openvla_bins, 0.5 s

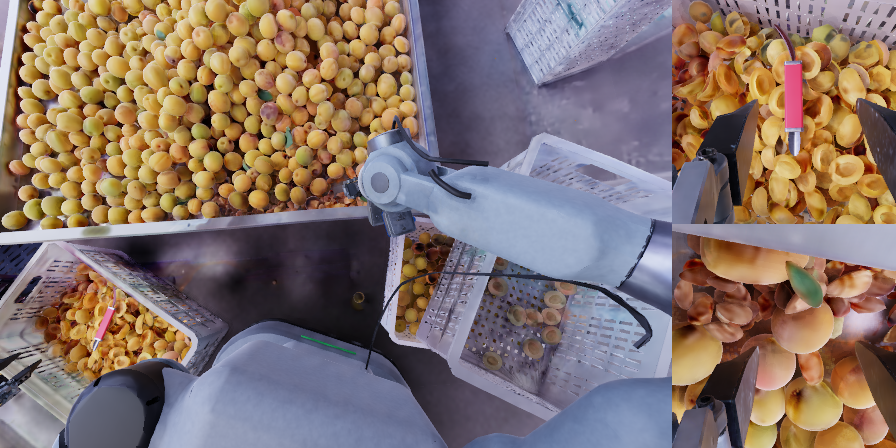R 57 -89 716, -10 -9 99, -95 30 -7, 52. L -686 301 702, 16 -36 92, 96 28 -6, 50. Camera 1146, 0 -18 -98

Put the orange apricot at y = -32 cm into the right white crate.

125 126 152 127 128 128 118 128 128 128 128 128 128 127
